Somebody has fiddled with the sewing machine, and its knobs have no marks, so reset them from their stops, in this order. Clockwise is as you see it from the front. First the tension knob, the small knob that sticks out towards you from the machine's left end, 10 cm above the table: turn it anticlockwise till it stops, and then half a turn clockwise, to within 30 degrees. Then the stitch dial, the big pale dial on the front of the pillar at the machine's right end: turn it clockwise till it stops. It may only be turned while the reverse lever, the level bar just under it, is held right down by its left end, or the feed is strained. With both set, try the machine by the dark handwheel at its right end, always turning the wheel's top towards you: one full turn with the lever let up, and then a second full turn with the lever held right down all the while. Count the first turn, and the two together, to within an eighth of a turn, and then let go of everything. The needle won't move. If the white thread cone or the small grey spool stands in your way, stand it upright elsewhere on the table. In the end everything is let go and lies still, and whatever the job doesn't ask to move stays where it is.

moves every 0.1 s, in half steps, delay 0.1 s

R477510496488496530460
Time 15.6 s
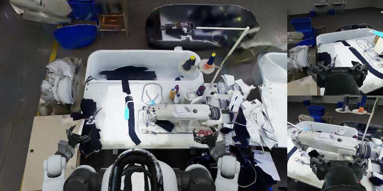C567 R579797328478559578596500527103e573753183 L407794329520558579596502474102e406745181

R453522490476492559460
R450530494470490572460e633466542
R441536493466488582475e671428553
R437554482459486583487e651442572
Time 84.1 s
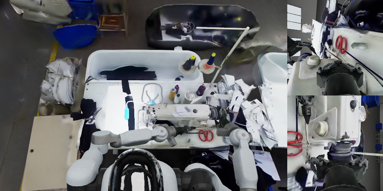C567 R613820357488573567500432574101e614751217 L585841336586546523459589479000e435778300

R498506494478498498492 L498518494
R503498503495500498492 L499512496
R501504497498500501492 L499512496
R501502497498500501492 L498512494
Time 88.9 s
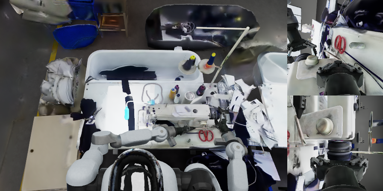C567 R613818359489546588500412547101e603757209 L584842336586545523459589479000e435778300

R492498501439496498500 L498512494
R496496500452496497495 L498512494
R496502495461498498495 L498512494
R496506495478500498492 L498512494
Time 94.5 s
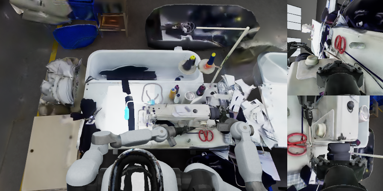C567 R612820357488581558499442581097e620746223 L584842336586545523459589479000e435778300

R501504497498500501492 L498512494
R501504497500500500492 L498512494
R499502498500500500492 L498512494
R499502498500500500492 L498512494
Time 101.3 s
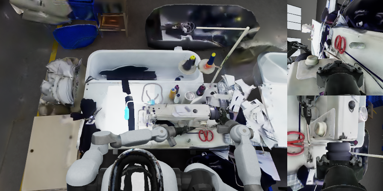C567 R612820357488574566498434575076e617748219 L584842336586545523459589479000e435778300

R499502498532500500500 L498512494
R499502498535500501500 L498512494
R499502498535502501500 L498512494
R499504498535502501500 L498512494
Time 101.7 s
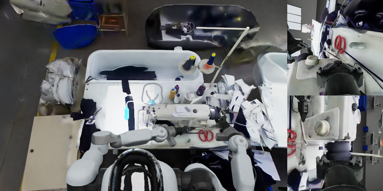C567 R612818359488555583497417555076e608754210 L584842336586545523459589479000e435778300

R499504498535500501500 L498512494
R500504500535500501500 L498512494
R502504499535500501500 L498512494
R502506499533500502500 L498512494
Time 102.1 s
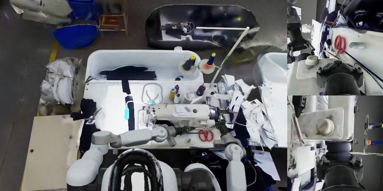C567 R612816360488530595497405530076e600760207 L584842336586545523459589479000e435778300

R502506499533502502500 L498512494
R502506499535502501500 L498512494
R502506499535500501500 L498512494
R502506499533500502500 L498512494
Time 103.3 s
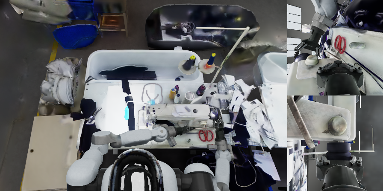C567 R612812360488470595498405470079e589778224 L584842336586545523459589479000e435778300

R502498499483500500519 L498512494
R503498501468500500505 L498512494
R497488499454498499500 L498512494
R494492502442498499500 L498512494
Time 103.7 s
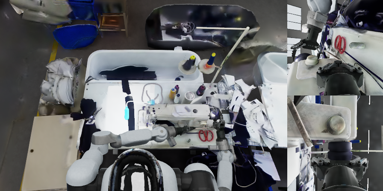C567 R613815360489489599499401488101e591773217 L584842336586545523459589479000e435778300

R490488502439498498500 L498512494
R489488504441498497500e561426470 L498512494
R489490504441496497500e572430498 L498512494
R488496503439494498500 L498512494
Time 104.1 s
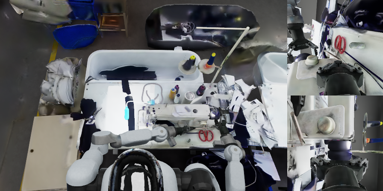C567 R614818359490536593500407536101e601759208 L584842336586545523459589479000e435778300

R492494501439496498500 L498512494
R493498498439498498500 L498512494
R494496500452498497495 L498512494
R494500496461496498495 L498512494
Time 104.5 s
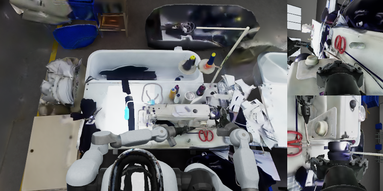C567 R613820357489573567500432574101e616749217 L584842336586545523459589479000e435778300

R496504495478498500492 L498512494
R504498505495500498492 L498512494
R501504497498500501492 L498512494
R502500499500500500492 L498512494
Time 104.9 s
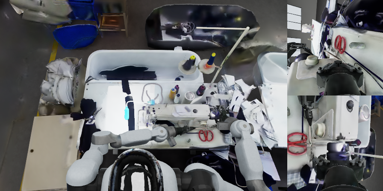C567 R612820357488582557499443582092e621745225 L584842336586545523459589479000e435778300

R502500499500500500492 L498512494
R502500499500500500492 L498512494
R502500499500500500492 L498512494
R500500500500500500492 L498512494
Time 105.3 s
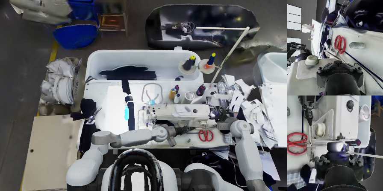C567 R612820357488582557499443582082e621745225 L584842336586545523459589479000e435778300

R500500500500500500492 L498512494
R500500500500500500492 L498512494
R500500500500500500492 L498512494
R500500500500500500495 L498512494
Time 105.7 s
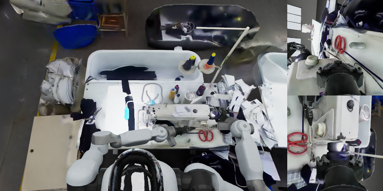C567 R612820357488582557499443582076e621745225 L584842336586545523459589479000e435778300

R500500500500500500495 L498512494
R500500500504500499506 L498512494
R499500498506500500500 L498512494
R499500498513500499500 L498512494
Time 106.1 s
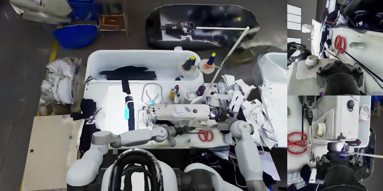C567 R612820357488581558499442581076e620745223 L584842336586545523459589479000e435778300

R499502498517500500500 L498512494
R499502498523500499500 L498512494
R499502498528500500500 L498512494
R499502498532500500500 L498512494
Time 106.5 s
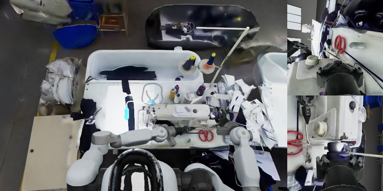C567 R612819358489571570498429571076e615749216 L584842336586545523459589479000e435778300

R499502498535500501500 L498512494
R499504498535500501500 L498512494
R499504498535500501500 L498512494
R501504497535500501500 L498512494
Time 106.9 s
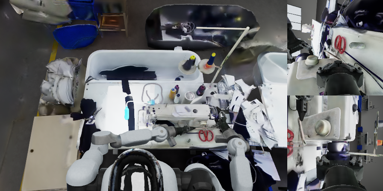C567 R612818359488549587497413549076e606755209 L584842336586545523459589479000e435778300

R501504497535502501500 L498512494
R502504499535502501500 L498512494
R502506499535500501500 L498512494
R502506499535500501500 L498512494
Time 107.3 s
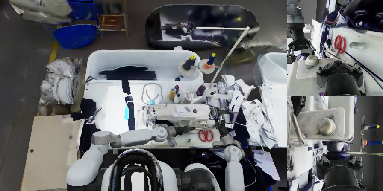C567 R612816360488522597497402522076e598762208 L584842336586545523459589479000e435778300

R502506499535502501500 L498512494
R502506499535502501500 L498512494
R502506499535500501500 L498512494
R502506499530500501500 L498512494
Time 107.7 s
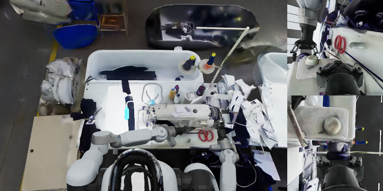C567 R612814360488494599497400493076e592771214 L584842336586545523459589479000e435778300

R503504501527502502500 L498512494
R502504499522502502500 L498512494
R502504499518500502500 L498512494
R502502499511500500500 L498512494
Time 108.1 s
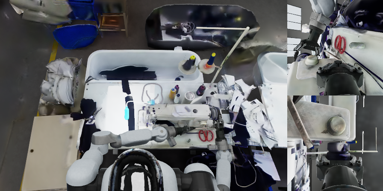C567 R612812360488474596498404473076e590777223 L584842336586545523459589479000e435778300

R502502499507500502500 L498512494
L498512494
L498512494
L498512494
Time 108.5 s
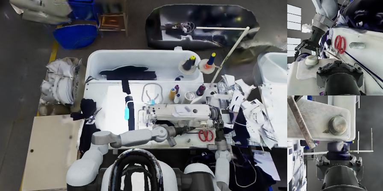C567 R612812360487469594498405468076e589778226 L584842336586545523459589479000e435778300

L498512494
L498512494
L498512494
L498512494
L498512494
L498512494
L498512494
L498512494
L498512494
L498512494
R502502499500502500526 L498512494
R502502499499502498526 L498512494
R499502492499500498519 L498512494
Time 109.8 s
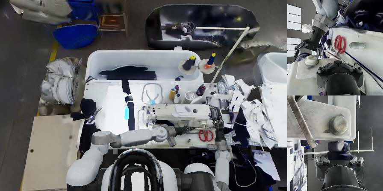C567 R613813360488469594498405469089e589778226 L584842336586545523459589479000e435778300

R499502486500498500505 L498512494
R502508463496498500500 L498496494
R506516444488500498500 L498482494
R508516426485500500500 L499460496
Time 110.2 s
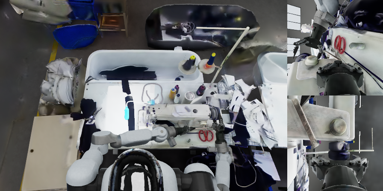C567 R613815355488472595499404472101e589777222 L584841336586546523458588479000e434778300

R506510422485500500500 L497444499
R505506431488500498500 L487434494
R503500443491500499500 L477434492
R502496463 L470438488500500500540
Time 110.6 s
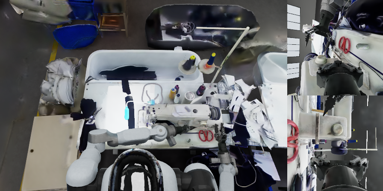C567 R614819340489482598499402482101e590770210 L581831335585547523457588478000e430776302

R501496476 L466442483499500498540
R500494489 L471460486499502498540
R500494496 L481474490501502497521
R500494500 L493486494502500499509
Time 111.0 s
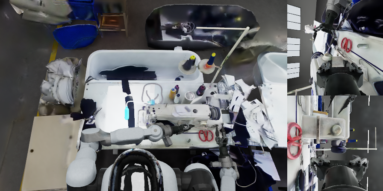C567 R615819335489484598499401484101e590767206 L575822333585547523457588479044e421774303

R500494500 L499496496
R498494501 L502498495
R498494501
R498496501
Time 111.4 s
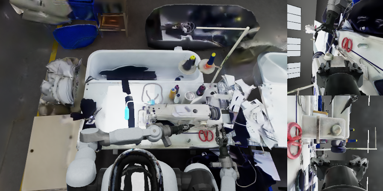C567 R615818335489484598499401484101e590767206 L574821333585547523457588479049e420773303

hold
hold
hold
hold
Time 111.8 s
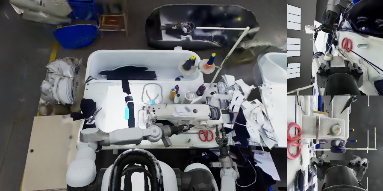C567 R615818335488484598499401483101e590767206 L574821332585547523457588479049e420773303

hold
hold
hold
hold
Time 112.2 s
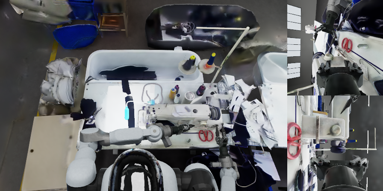C567 R615818335488483598498401483101e590767206 L574821332585547523457588479049e420773303

hold
hold
hold
hold
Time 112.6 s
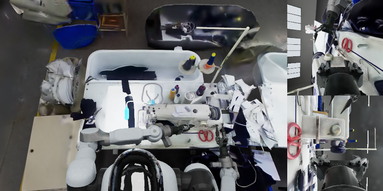C567 R615818335488483598498401483101e590767206 L574821332585547523457588479049e420773303

done
